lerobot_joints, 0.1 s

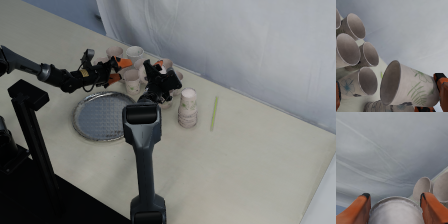R joints 27 108 -59 26 -40 41, 475 -43 216, 94 30 -13, 5 -52 -85, 51. L joints -31 96 -43 -9 -33 -54, 406 85 207, 89 -40 -24, 1 -51 86, 96. Camera -496 -666 1215, 59 36 -72, 53 -85 0
{"right_j1.pos": 27.0, "right_j2.pos": 108.2, "right_j3.pos": -59.3, "right_j4.pos": 26.3, "right_j5.pos": -40.5, "right_j6.pos": 40.6, "right_grip.pos": 51, "left_j1.pos": -30.9, "left_j2.pos": 95.7, "left_j3.pos": -43.1, "left_j4.pos": -9.4, "left_j5.pos": -33.1, "left_j6.pos": -54.5, "left_grip.pos": 96}

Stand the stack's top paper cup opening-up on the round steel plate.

{"right_j1.pos": 29.5, "right_j2.pos": 110.1, "right_j3.pos": -59.0, "right_j4.pos": 28.6, "right_j5.pos": -46.3, "right_j6.pos": 51.1, "right_grip.pos": 50, "left_j1.pos": -32.4, "left_j2.pos": 98.0, "left_j3.pos": -41.7, "left_j4.pos": -6.6, "left_j5.pos": -41.2, "left_j6.pos": -66.9, "left_grip.pos": 96}
